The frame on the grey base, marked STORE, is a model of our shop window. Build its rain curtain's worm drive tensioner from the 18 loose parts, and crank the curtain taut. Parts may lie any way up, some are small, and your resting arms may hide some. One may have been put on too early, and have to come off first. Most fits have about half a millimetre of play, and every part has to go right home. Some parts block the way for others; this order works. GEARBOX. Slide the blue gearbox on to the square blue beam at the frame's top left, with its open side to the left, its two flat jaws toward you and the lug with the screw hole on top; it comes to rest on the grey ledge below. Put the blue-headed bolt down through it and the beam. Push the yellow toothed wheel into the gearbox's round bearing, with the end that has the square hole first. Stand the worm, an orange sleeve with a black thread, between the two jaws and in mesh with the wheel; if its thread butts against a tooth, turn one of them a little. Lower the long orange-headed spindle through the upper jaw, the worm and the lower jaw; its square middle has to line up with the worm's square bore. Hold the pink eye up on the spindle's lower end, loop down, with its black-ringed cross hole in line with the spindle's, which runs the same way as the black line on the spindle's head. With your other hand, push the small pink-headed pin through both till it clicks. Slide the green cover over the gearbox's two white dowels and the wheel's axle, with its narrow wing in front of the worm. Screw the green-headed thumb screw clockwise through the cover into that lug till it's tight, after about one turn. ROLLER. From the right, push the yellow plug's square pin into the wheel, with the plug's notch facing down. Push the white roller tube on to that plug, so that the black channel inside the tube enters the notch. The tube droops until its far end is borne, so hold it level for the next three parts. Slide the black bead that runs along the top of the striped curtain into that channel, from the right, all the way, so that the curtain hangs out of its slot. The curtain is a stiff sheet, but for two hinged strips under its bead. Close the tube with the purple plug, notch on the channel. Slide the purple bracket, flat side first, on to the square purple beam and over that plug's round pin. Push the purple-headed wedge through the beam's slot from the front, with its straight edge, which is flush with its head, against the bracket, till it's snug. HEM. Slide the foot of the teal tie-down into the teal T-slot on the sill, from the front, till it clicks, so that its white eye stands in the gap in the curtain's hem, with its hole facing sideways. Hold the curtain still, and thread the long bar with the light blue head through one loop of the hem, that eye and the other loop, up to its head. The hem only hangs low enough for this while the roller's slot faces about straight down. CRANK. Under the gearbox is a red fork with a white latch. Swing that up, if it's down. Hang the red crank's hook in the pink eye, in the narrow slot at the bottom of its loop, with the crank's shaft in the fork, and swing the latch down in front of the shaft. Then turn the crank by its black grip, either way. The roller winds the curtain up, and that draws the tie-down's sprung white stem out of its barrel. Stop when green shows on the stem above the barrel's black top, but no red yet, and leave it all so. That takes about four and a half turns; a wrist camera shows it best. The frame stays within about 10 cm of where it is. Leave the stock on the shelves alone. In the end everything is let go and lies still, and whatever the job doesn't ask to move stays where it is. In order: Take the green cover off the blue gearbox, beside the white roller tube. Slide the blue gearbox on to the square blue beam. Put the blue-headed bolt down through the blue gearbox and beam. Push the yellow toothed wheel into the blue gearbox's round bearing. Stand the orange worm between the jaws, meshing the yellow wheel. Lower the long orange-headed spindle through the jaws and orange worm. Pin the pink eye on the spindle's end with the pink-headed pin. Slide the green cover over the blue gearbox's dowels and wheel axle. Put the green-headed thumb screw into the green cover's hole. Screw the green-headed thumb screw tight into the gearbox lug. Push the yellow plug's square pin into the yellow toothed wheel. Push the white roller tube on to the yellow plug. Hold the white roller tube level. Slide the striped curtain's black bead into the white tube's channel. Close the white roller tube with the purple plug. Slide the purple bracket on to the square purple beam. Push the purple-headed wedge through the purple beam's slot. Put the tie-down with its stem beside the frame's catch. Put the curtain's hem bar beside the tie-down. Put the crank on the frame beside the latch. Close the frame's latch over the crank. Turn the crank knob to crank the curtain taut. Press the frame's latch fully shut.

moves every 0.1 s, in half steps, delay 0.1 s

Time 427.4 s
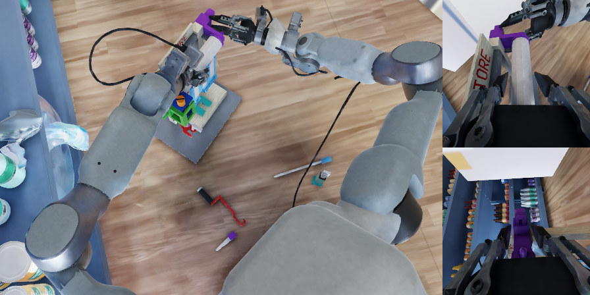C574 R492767418405501530501600500044e607705346 L487769388531572562582513444056e430692260

R524500491e520502486
R514502492e515508486
R510498493
R511496495
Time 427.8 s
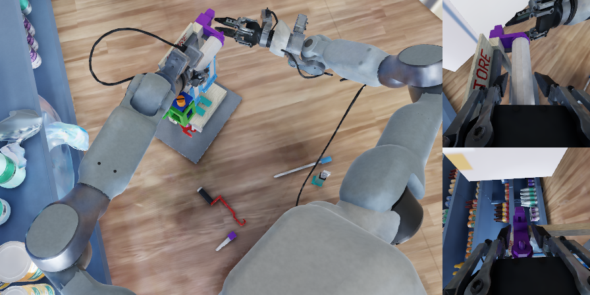C574 R496768417405501530501600499044e610705344 L487769388531572562582513444056e430692260

R514496495
R514498495
R513498493
R510500493
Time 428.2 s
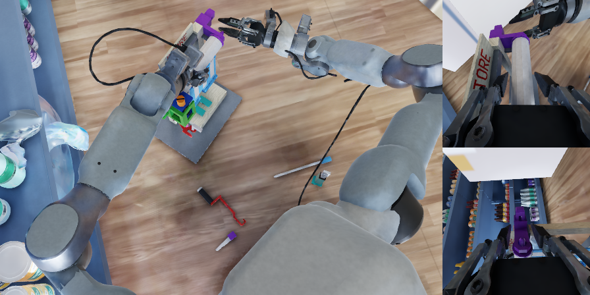C574 R499767417405501530501600500044e611704343 L487769388531572562582513444056e430692260

R504500496
Re504508493
Re504508493
hold
